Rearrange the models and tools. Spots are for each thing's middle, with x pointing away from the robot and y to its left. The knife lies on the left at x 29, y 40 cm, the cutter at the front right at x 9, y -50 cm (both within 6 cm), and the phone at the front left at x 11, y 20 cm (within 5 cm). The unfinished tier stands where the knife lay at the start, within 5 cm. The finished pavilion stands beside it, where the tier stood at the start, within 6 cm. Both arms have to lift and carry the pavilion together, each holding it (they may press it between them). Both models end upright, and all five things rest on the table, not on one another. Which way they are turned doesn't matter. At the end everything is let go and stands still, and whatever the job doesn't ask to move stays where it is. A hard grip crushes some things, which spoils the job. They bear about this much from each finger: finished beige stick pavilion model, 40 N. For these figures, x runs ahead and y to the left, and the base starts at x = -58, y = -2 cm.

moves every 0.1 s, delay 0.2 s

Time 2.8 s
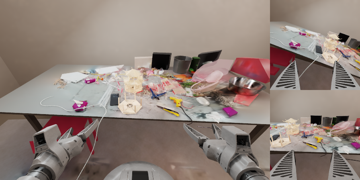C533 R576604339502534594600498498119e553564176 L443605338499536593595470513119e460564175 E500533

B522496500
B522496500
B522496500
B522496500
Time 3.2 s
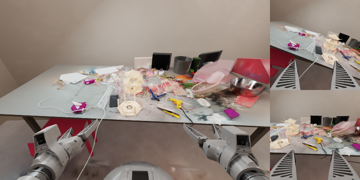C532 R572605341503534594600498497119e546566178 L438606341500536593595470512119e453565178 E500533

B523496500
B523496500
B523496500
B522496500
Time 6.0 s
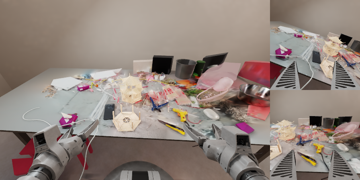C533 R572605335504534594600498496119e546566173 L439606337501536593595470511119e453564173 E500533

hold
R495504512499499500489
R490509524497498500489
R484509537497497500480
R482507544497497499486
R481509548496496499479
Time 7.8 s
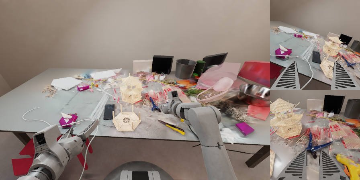C533 R546630402489558581599499514041e553605259 L439606337501536593595470511119e453565173 E500533

R483503534498498500500
R489500518
R494497508
R497498502
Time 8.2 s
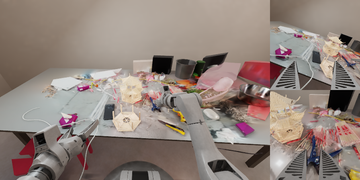C533 R540634418487562577599500517041e551600275 L439606337501536593595470511119e453565173 E500533

R497499501
R498499501
R498499501
R498499501
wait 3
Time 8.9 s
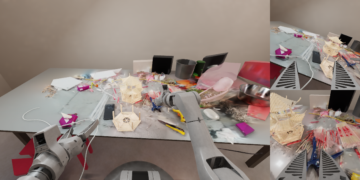C533 R539633419487562577598500517041e551599277 L439606337501536593595470511119e453565173 E500533

hold
R498511511
R496523522500499501500
R495529527
R495529529
R496522523
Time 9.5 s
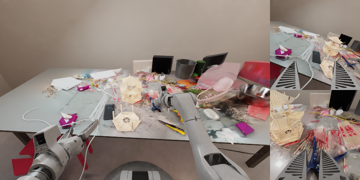C533 R539639424486562577598500518041e550597279 L439606337501536593595470511119e453565173 E500533

R497514517
R497508510
R498505506
R499502503501499499460
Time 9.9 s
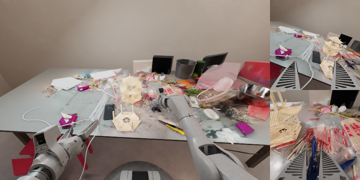C533 R537648433485562577598501518041e549594284 L439606337501536593595470511119e453565173 E500533

R500501501500500499460
R502501500500500500480
R503502500500500500488
R503502499500500500488
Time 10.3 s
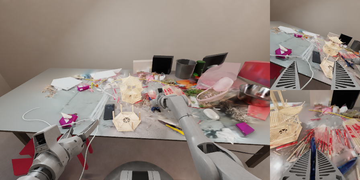C533 R536648434485561578598500519012e549594285 L439606337501536593595470511119e453565173 E500533

R504502499499500500488
R505500489
R508498479
R507483478
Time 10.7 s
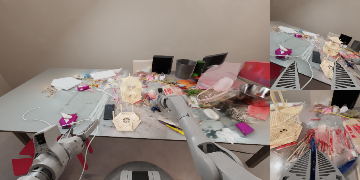C533 R537648433485562577598500519012e550595284 L439606337501536593595470511119e453565173 E500533

R506470480
R504466487
R503471491
R502484496
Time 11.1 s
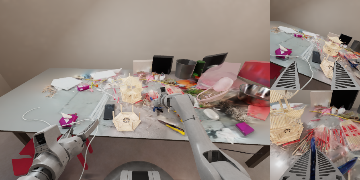C533 R538641425485562577598500519012e551597280 L439606337501536593595470511119e453565173 E500533

R501493500
R501497501
R501497501
R501497502
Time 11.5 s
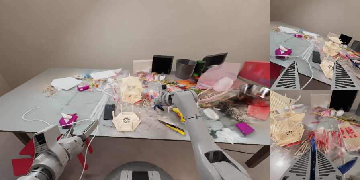C533 R538636424485562577598500519012e551597280 L439606337501536593595470511119e453565173 E500533

R501497502
R501497501
hold
hold
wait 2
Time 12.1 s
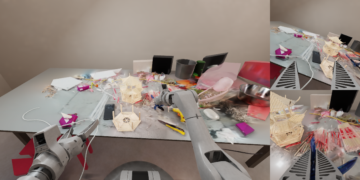C533 R539635424485562577598501519012e552597279 L439606337501536593595470511119e453565173 E500533

R514500490
R527500481
R544504468500499499490
R552504460500498499490
R559506457499498498490
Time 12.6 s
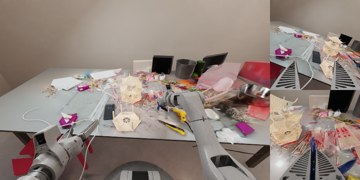C533 R546633419484561578598501519012e557599276 L439606337501536593595470511119e453565173 E500533

R557507456499497499490
R557506456
R557505457499498499490
R554505457499497499490
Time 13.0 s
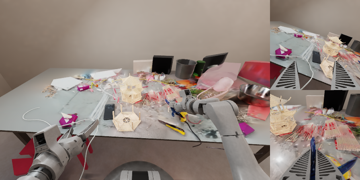C533 R572633401482560578598501522012e575603261 L439606337501536593595470511119e453565173 E500533

R555506457499497498490
R553507457499497499490
R552508457499497499490
R538523467
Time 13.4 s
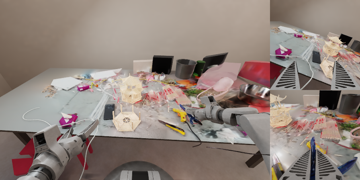C533 R594632385479560577597500525012e588601246 L439606337501536593595470511119e453565173 E500533

R523536477
R510536488
R506532494
R500524497
